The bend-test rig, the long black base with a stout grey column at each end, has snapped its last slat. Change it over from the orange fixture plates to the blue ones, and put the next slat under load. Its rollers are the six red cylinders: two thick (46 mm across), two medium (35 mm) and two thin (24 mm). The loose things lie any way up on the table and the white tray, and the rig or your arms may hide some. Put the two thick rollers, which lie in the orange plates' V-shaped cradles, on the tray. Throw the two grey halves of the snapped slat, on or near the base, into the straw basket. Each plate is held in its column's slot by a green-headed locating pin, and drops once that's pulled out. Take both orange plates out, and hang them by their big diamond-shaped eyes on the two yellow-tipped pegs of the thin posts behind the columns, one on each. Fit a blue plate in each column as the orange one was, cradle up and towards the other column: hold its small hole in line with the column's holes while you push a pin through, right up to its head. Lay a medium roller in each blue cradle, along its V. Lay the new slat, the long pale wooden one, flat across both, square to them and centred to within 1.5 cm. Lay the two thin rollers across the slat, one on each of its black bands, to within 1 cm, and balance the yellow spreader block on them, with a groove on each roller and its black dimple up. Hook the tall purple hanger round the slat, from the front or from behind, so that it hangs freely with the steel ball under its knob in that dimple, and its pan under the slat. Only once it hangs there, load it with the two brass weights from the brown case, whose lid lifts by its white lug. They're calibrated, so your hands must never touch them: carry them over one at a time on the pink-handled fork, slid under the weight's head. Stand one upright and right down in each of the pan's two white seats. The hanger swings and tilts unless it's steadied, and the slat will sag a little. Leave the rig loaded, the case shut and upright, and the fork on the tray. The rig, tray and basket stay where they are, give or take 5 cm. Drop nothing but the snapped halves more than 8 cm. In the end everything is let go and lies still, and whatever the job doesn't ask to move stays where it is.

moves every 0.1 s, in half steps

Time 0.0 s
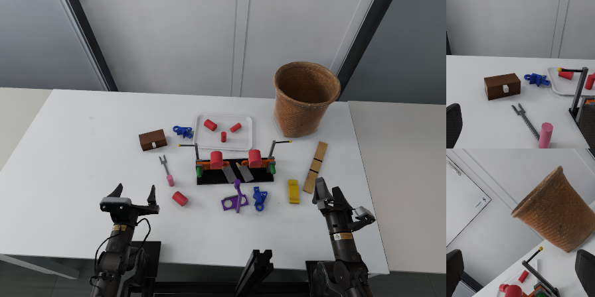C556 R580673336496493600571570507100 L437685340506514599600498495100

R507490512490504497462
R513480525482508493462
R504470532477504491477
R492466533477496489500
R486474529479492491500
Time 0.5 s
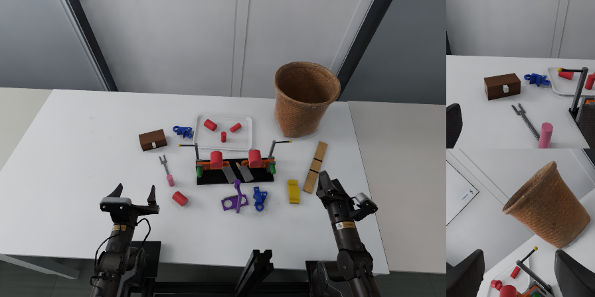C556 R580669340497506600573568498063 L437685340506514599600498495100

R485480527481492491500
R486482531479494489500
R486480537477492487500
R485478551469494482500
R483480563463494478500
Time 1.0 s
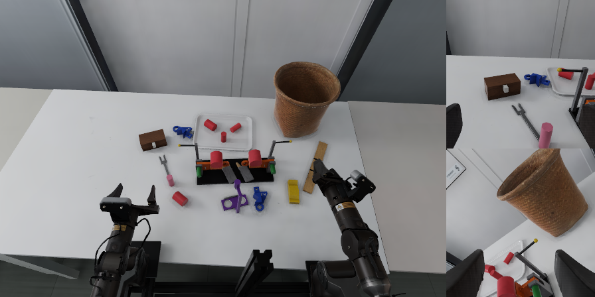C556 R576666348493524597578562490063 L437685340506514599600498495100

R478490567459492474500
R472498568459492474500
R464512566460492472500
R460520566460490472500
R453530561465488474500
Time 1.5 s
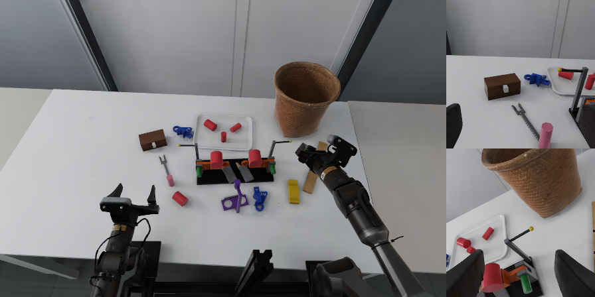C556 R569668363493553584588543480063 L437685340506514599600498495100

R449534555467486474500
R460530538475488479500
R458528532479486479500
R452534533479484477500
R454532531481486479500
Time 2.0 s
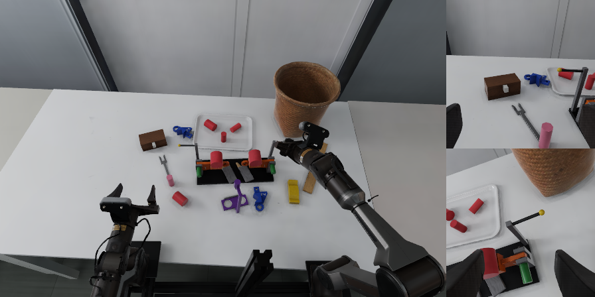C556 R558676371493570571595527482063 L437685340506514599600498495100

R451538525481484479500
R445542521481484477500
R445544519483484477500
R443548515483482477500
R443548511485482479500
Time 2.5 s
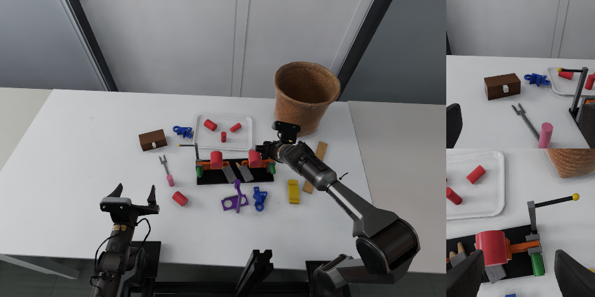C556 R546687374496580560599512491063 L437685340506514599600498495100

R448544509487484481500
R452540507489484481500
R458536504489486483500
R464532502491486484500
R478520501495490488500
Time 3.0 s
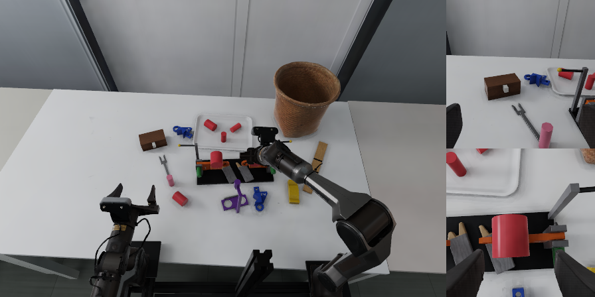C556 R536696374499586551600501501063 L437685340506514599600498495100

R484516505497494490500
R488514509500494492500
R491516511500496494500
R490514509500496494500
R491508511
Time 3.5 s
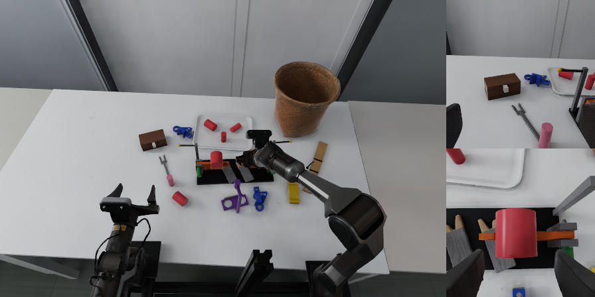C556 R534701374501587549600497503063 L437685340506514599600498495100

R493506512
R495506514
R495506516
R495506514
R497500512
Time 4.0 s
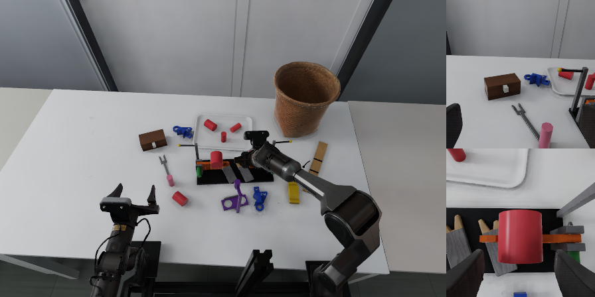C556 R533703375501587549600496505063 L437685340506514599600498495100

R499496510
R501496510
R501496510
R501494510
R500494508
R500494508
R500494508
R500494508
R500494508
R500494508
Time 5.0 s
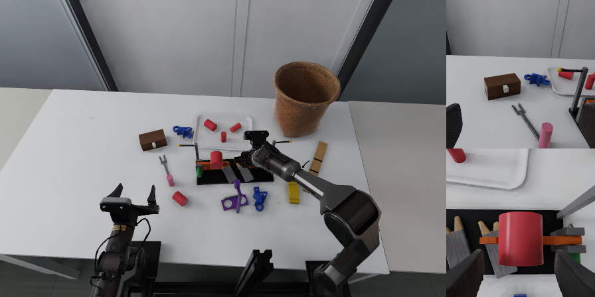C556 R533704376501587549600496505063 L437685340506514599600498495100

R500496506
R500498504
R500498504
R500498504
hold
hold
R500498504
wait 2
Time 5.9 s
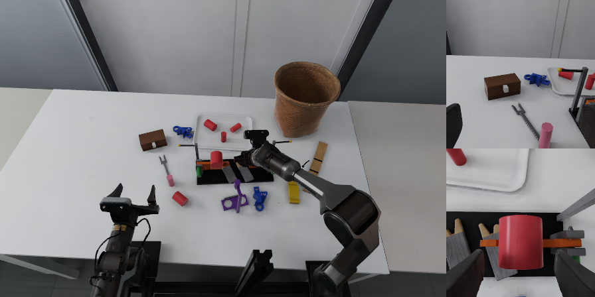C556 R533703377501587550600496505063 L437685340506514599600498495100

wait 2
R500512506
R501524512
R501526514
R501526510
R502524508
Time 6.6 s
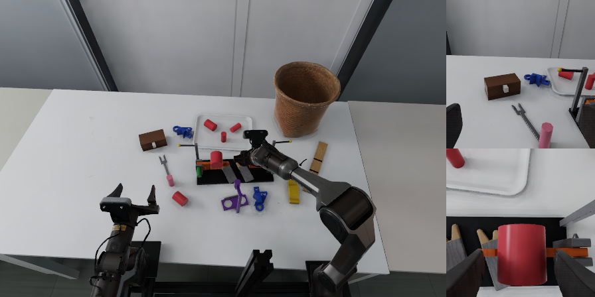C556 R532707379501586551600496505063 L437685340506514599600498495100

R502522506
R504522504
R504518500
R504518500
R504520500
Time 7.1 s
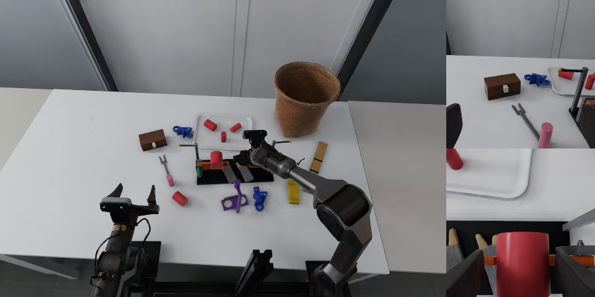C556 R532709381500586551600497505063 L437685340506514599600498495100

R504520500
R504516496
R506512496
R506508494498500498460
R506508494498500498460
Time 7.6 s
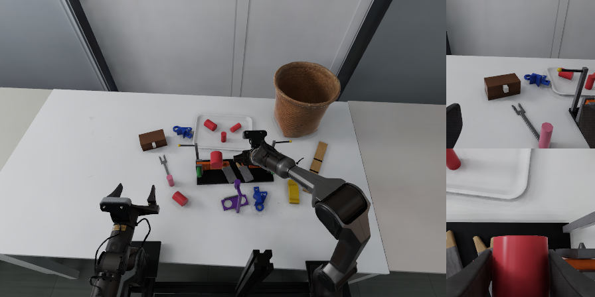C556 R533710382501586551600496505047 L437685340506514599600498495100

R504510492498500498460
R499510490498498500460
R499508490496498500460
R499508490498498498460
R499508490
R499508490
R499508490
R499508490
R502506492
R502506492
R502506494
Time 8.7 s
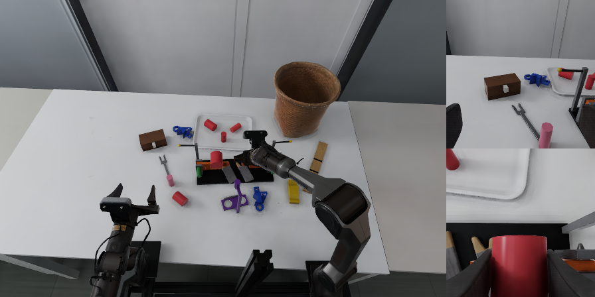C556 R533711382501586551600496505046 L437685340506514599600498495100

R502506494
R502506492
R502506492
R502506494
R502506494
R502506494
R502506494
R502506494
R502506494
R502506494
R502506494
R502506494
R502506494
R502506494
R502506494
R502506494
R502506494
R502504496
R502480496
R502454496
R489450525500500498490
R475448559504500496490
R468454576508498498490
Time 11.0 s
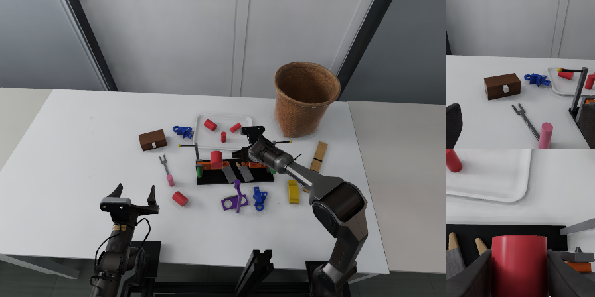C556 R531707385503587549600493506046 L437685340506514599600498495100

R466480580510500497490
R466500578510504499490
R464510582510506499490
R471514584510508501490
R476526581508510504490
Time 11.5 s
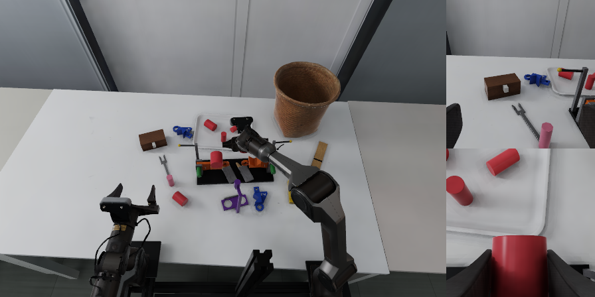C556 R523713399506586551600491504046 L437685340506514599600498495100

R484518569506510506490
R494512568506512508490
R502506566504510508490
R503502560505510510490
R504492544504508508490
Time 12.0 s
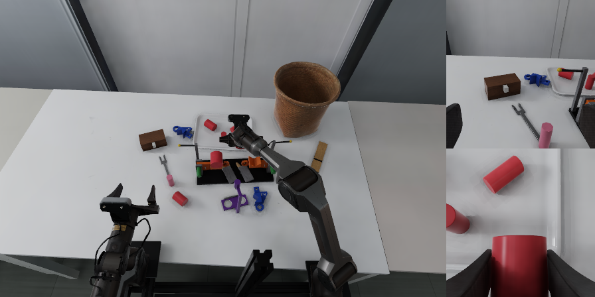C556 R522721409506586550600494498046 L437685340506514599600498495100

R504488538504506506490
R502486536504504506490
R504486538504504506490
R506486536504504506490
R506484530504504506490
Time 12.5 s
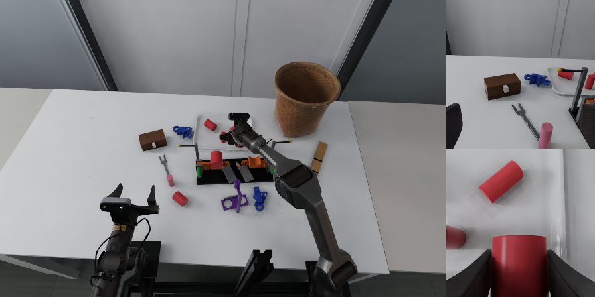C556 R522724413506587549600496495046 L437685340506514599600498495100

R506482530504504506490
R506482530504502506490
R506482532504502506490
R506480528504502506490
R505476522504502504490
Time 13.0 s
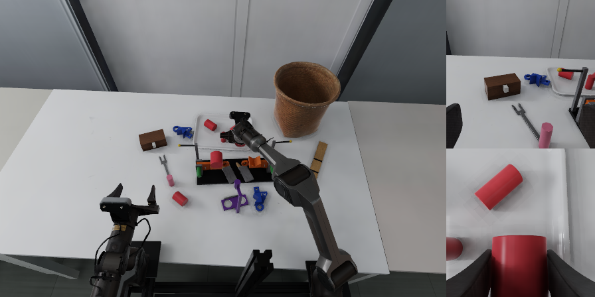C556 R522726415505588548600497494046 L437685340506514599600498495100

R505474518506502504490
R503472518506502504490
R503472518506502504490
R503472518506502504490
R503472518506502504490
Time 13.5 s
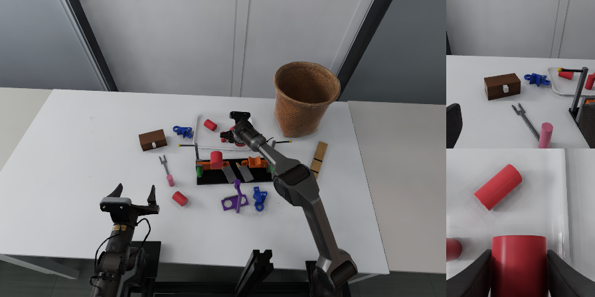C556 R522726415505588547600497494046 L437685340506514599600498495100

R503472518506502504490
R503472518506502504490
R503472516506500504490
R503474516506500504490
R503474516506500504490
R505472518508502504490
R505474518508502504490
R505472518506502504490
R505472516506500502490
R505472518508500502490
R505472518508502504490
R503472516506502504490
R503472518506502504490
R505472518508500504490
R505472518508502504490
R503474518508502504490
R503472518508502504490
R503472518508500504490
R503472518508500504490
R505478522510500503490
R506482528512502503490
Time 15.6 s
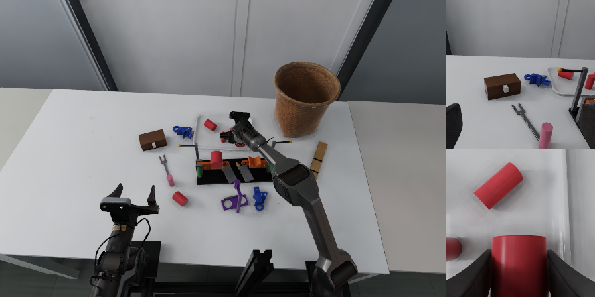C556 R522727415505588547600498494046 L437685340506514599600498495100

R506484530514502505490
R508486532516502503490
R510490528514500503490
R507492526512500503490
R505490524510500503490
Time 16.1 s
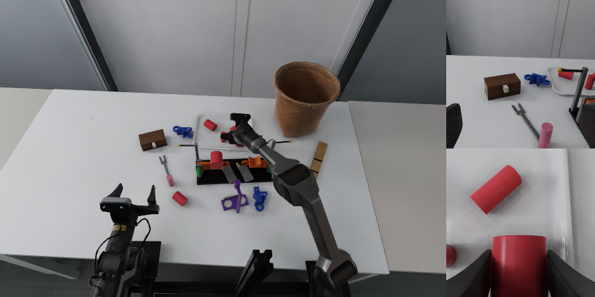C556 R522729417505586551600498494046 L437685340506514599600498495100

R505482522508502504490
R505478522508502504490
R505478520508502502514
R505478520508502502514
R505478520508502502512
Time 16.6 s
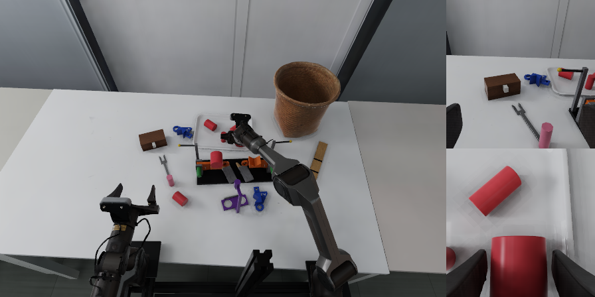C556 R523729417505586551600498493058 L437685340506514599600498495100

R505478520508500504500
R503478520506500504500
R505480520506500502500
R505478518506500502500
R503478518506500504500
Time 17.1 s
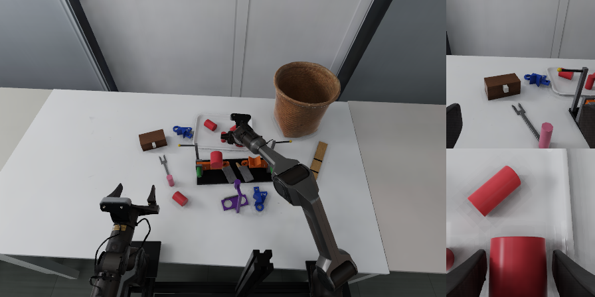C556 R523730417505586551600498493058 L437685340506514599600498495100

R503476518508502504500
R503476518508502504500
R503476518506502504500
R503476518506500504500
R503476518506500502500
R503476518508500504500
R503476518506500504500
R503476518506500504500
R505476518506500502500
R505476518506502504500
R503476518506502504500
R503476518506502504500
R505476518506502504500
R505476518508502504500
R503476518508502504500
R503476518506502504500
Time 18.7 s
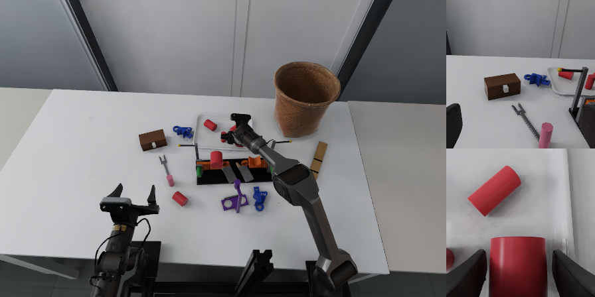C556 R523730417505586551600499493058 L437685340506514599600498495100

R503476518506500502500
R503476518506500502500
R505476518506500504500
R505476518506500504500
R503476518506500502500
R503476518506502504500
R503476518506502504500
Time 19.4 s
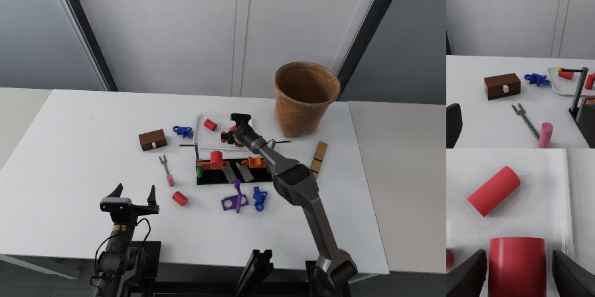C556 R523730418505586551600499493058 L437685340506514599600498495100

R502456502506502504500 L506490508492502496462
R501436488506502504500 L513482513483504491462
R498416472506500502500 L519472519479504489477
R494404462508500500500 L521470523477504487500
R492406460508498500500 L521476523477504487500
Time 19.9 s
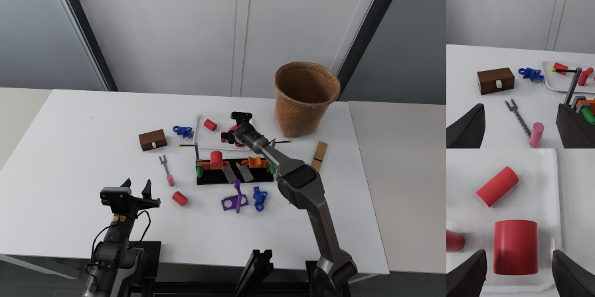C556 R522721412505586552600498494058 L439681343509525596599493493062

R500410456508498500500 L519484517481502489500
R507414452508496500500 L515490513486502493500
R515416451508498500500 L513494509490502495500
R525420451508498502500 L519490517486502495500
R533424448508496502500 L525486525482502493500
